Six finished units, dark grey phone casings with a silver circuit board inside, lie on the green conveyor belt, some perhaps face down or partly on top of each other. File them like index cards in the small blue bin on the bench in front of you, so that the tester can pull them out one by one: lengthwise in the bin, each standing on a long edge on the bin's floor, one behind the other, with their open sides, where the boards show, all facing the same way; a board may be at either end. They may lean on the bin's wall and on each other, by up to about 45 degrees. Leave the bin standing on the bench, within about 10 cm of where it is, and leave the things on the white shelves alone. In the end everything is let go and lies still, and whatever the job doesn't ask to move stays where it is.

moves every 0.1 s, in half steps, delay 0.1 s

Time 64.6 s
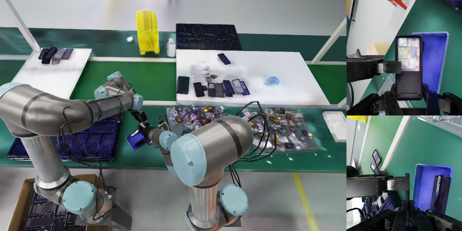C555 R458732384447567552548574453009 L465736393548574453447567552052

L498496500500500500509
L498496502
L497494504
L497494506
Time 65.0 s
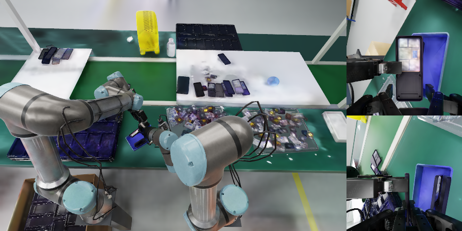C555 R458732384447567552548574453009 L465736393548574453447567552067

L497494506
L497494506
L495494505
L495492505
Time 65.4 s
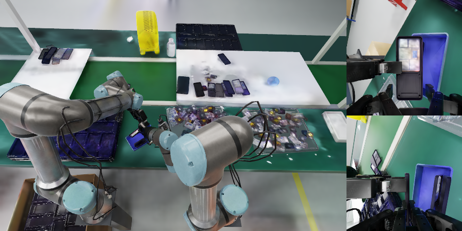C555 R458732384447567552548574453009 L464735393548574453447567552067

L495492505
L497494506
L497496504
L499498504
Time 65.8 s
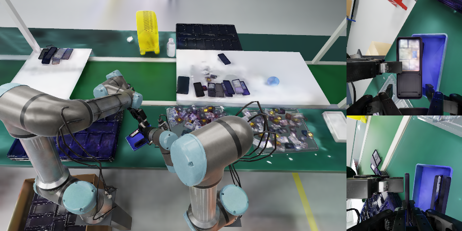C555 R458732384447567552548574453009 L464734394548574453447567552067

hold
hold
L498502512499500504500
L489508535500494512500
L478520573499486524500
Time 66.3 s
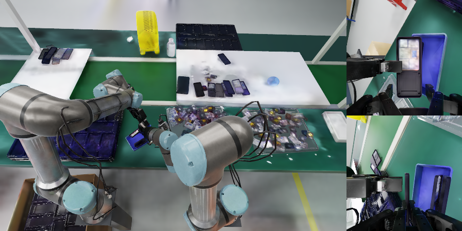C555 R458732384447567552548574453009 L464734394548574453447567552067

L463532619500476541500
L445544669502464555500
L427552712505454568500
L408558747508442577500
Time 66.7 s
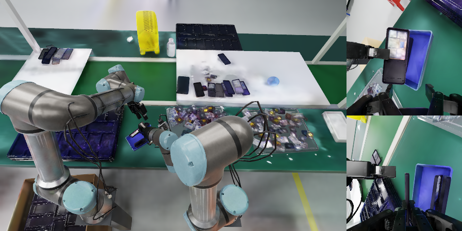C555 R458732384447567552548574453009 L460737407540581457433558547067

L423546699508452563500
L408546714512444565500
L394546726517438569500
L412536681514450554500
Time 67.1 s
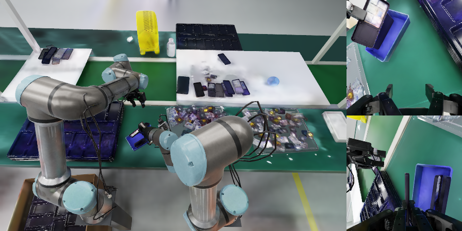C555 R458732384447567552548574453009 L450743434523592467411533531067

L397538698519442559500
L385534706523436561500
L371534718528430564500
L363528714531428563500
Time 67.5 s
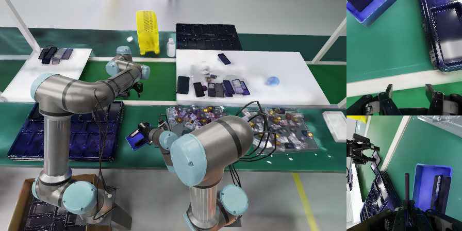C555 R458732384447567552548574453009 L438747458505597478401508510067

L369524693532432557500
L386518659530442546500
L415512616524458535500
L443508573516472521500
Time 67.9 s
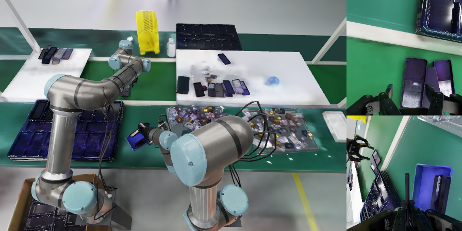C555 R458732384447567552548574453009 L422749482486598490403484481067

L468506541508484512500
L484506519503492507500
L492506509
L497506504
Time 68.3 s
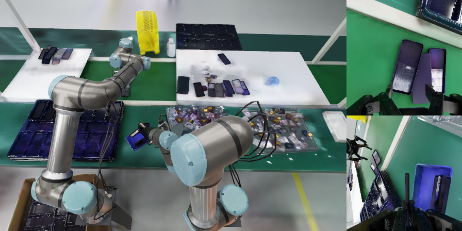C555 R458732384447567552548574453009 L417750489480598493406479472067

L498506502
L500504500
hold
hold
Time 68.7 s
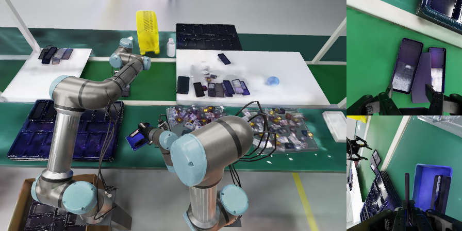C555 R458732384447567552548574453009 L417750489479598493407478472067

hold
R502500500489506494492
R502502498478512488492
R502500498469518482492
R502500498462522476492
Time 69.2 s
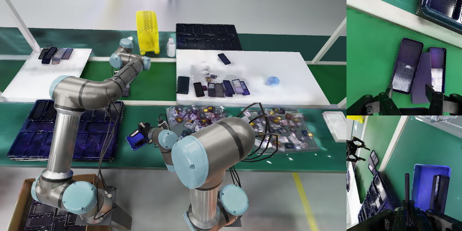C555 R458733384450570551548571449009 L417750489479597493407478472067

R503500496460524474492
R503498496458526474492
R505498497459526472492
R505498495457526471492
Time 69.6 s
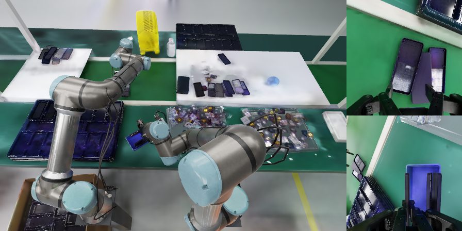C555 R458733384462582542549557434009 L417751489479597493407478472067

R505498495457526471492
R503498494457526471492
R503496494456526473492
R503496494456526473492
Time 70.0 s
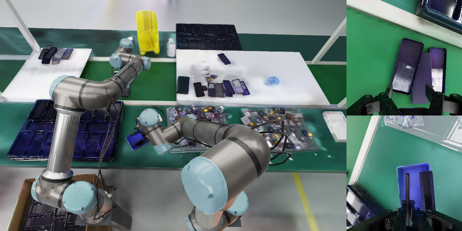C555 R459733384476593530547537420009 L417751489479597493407478472067

R503498496460560488492
R503500496465594501492
R502500498471628513492
R502500498476650520492
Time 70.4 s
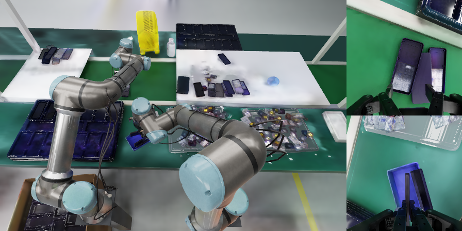C555 R459733383487598517529520406009 L417750489479598493407478472067

R500500498477660524492
R500500500479666526492
R500500500479668526492
R500500500479670526492
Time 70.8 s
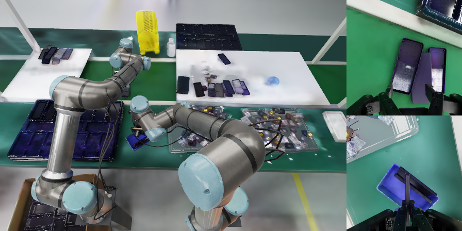C555 R459733383489598515473512405009 L417750489479598493407478472067

R500500500479672526492
R500500500479672526492
R500502500479674526492
R500502500479674526492
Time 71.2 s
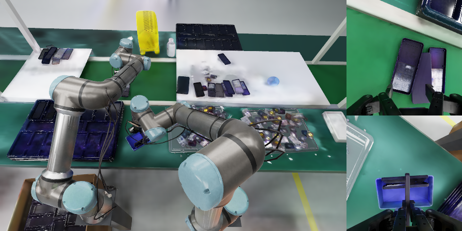C555 R459733383488598515412497452009 L417750489479598493407478472067

R500502500479676526492
R500500500479678526492
R500500500481666525492
R500500500481656523492
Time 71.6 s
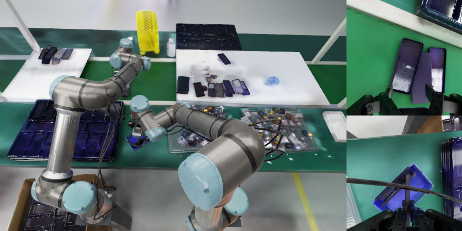C555 R459733383488598515403485520009 L417750489479598493407478472067

R500500502486628520492
R502500500489600516492
R502500502492566511492
R502500500495540505492
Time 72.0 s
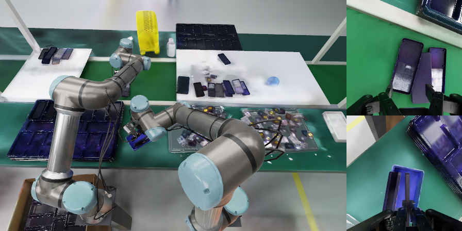C555 R459733383488598515431481570009 L417750489479598493407478472067

R502500500497520504492
R500500500500510502492
hold
hold
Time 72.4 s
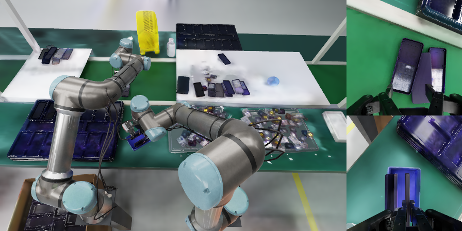C555 R459733383488598515440481578009 L417750489479598493407478472067

hold
hold
R504512501500502500492 L504506501499516496500
R508522502 L508512502497530493500
